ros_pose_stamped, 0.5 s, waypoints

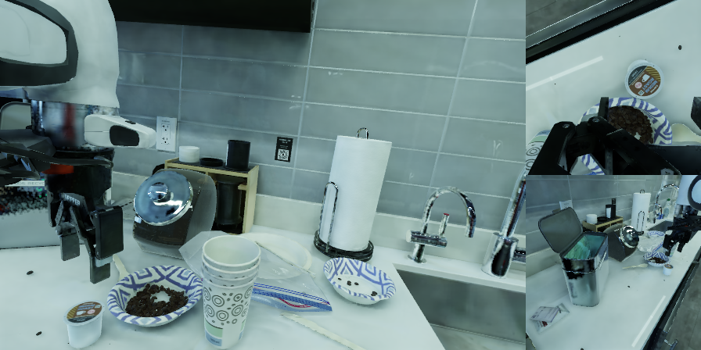R 420 68 119, 0 -2 -100, -1 100 -2, 78. Camera 267 -289 341, 84 50 -20, 53 -84 11
pose: {position: {x: 0.4196, y: 0.0682, z: 0.1193}, orientation: {x: -0.003, y: 1.000, z: -0.009, w: 0.002}}
gripper: {position: 0.0781}

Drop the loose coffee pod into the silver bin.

pose: {position: {x: 0.4205, y: 0.0740, z: 0.1174}, orientation: {x: -0.001, y: 1.000, z: -0.001, w: 0.000}}
gripper: {position: 0.0777}
